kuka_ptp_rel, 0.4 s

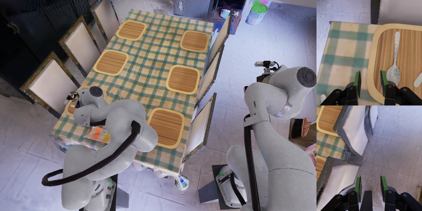R joints -23 -64 9 -160 19 123 -23, 347 -441 389, 48 0 -88, -1 -100 0, 39. L joints -82 54 74 -150 -48 159 -47, 443 543 90, 11 58 -81, 98 -19 -1, 40. Camera -157 43 1134, 51 -2 -86, -5 -100 -1

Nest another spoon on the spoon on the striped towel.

R: GRIP(39.6)
L: PTP_REL {A1 20.69, A2 -5.20, A3 -13.05, A4 8.56, A5 2.39, A6 7.73, A7 11.35}
L: GRIP(39.4)
